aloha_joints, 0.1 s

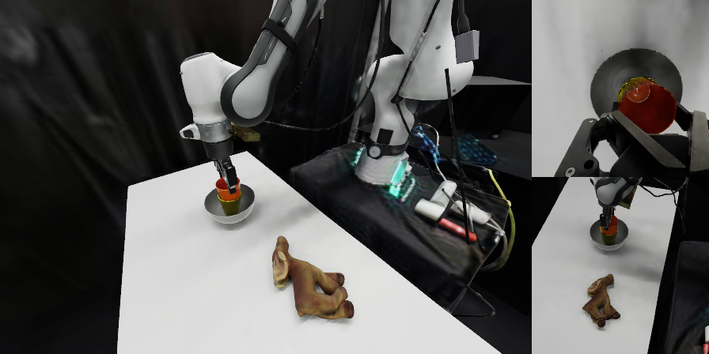R joints -7 22 -11 -122 5 142 -20, 543 -167 125, -1 0 -100, 1 100 0, 77. Camera 658 283 456, -41 -72 -57, -85 52 -5
[-0.117, 0.383, -0.185, -2.127, 0.094, 2.484, -0.353, 0.87]

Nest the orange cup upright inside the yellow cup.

[-0.128, 0.441, -0.174, -2.105, 0.111, 2.532, -0.375, 0.42]
